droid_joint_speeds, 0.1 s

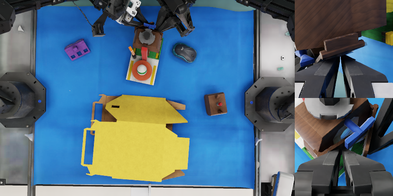R joints -49 29 3 58 65 -113, 247 -39 97, -44 63 -64, 82 57 0, 0. L joints 49 33 6 101 -60 34, 270 6 90, -34 -82 -46, 21 41 -89, 0. Camera 3 -3 722, 2 0 -100, 2 -100 0

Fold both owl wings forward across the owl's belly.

[0.00, 0.00, 0.00, 0.00, 0.00, 0.00, 1.00, 0.00, 0.01, -0.01, 0.01, -0.01, -0.02, 1.00]
